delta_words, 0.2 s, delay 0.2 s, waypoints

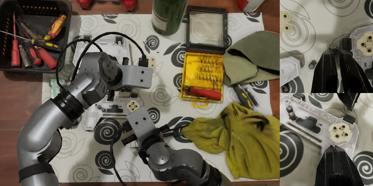R -12 796 96, -37 66 65, 87 1 49, 0. L -25 787 175, 38 93 -5, -11 -1 -99, 8. Camera 812, 0 98 20, 100 0 0

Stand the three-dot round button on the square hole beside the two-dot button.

R right 1 down 2 near 1 tipright 1 L left 63 up 29 near 26 cw 12 close 2
